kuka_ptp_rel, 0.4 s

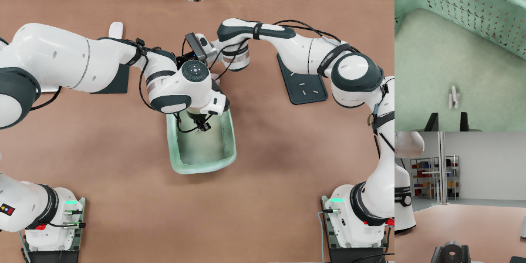R joints 3 87 63 -69 34 129 -121, 461 158 145, -43 90 0, 90 43 -1, 22. L joints -26 29 -35 -119 25 141 -18, 293 15 79, -1 -3 -100, -86 -51 2, 25. Camera -94 18 1035, 35 0 -94, -1 -100 -1

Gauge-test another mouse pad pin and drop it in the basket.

R: PTP_REL {A1 0.00, A2 0.05, A3 0.04, A4 0.05, A5 -0.10, A6 -0.02, A7 0.05}
R: GRIP(0.0)
L: PTP_REL {A1 11.72, A2 -14.42, A3 -3.14, A4 -9.62, A5 -12.64, A6 -0.63, A7 14.57}
L: GRIP(24.4)
